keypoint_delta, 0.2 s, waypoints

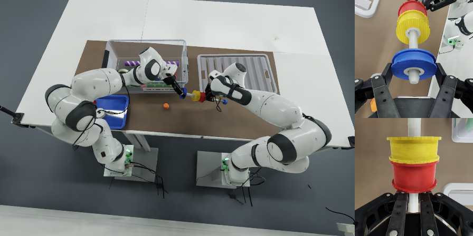R 192 1037 589, -40 92 -1, -4 -1 100, 16. L 43 968 584, 59 77 -27, 22 -47 -85, 69. Camera 1171, 1 92 39, 100 -1 0

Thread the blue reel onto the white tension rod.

R500500500499500516501500484 L504502503490520534507483466
